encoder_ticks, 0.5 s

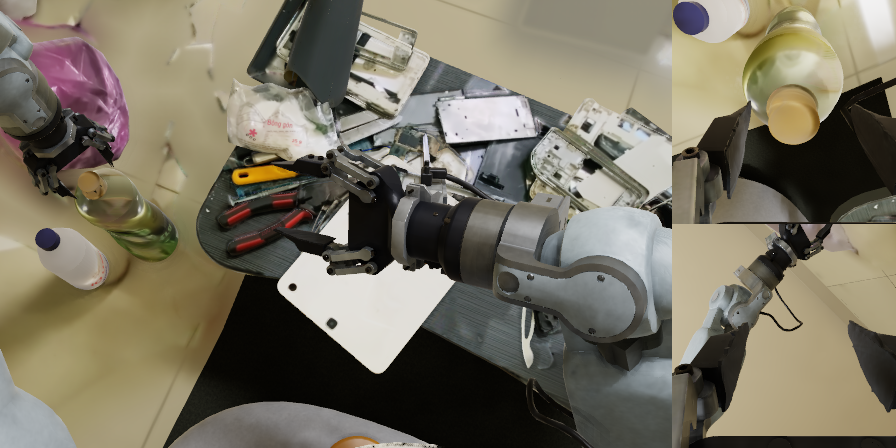R joints -33 75 2 126 166 19 77, 322 154 618, 5 92 -40, -74 -24 -63, 62. L joints 115 62 -7 -94 150 28 -7, 357 466 331, -3 -8 -100, 88 -48 1, 62. Camera 125 37 1235, 29 10 -95, 31 -95 0
1674,2903,2071,3478,3932,2266,2924,62,3351,2751,1964,976,3751,2364,1964,62

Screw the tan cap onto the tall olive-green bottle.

1674,2903,2071,3478,3932,2266,2924,62,3272,2770,2001,934,3753,2391,1945,64
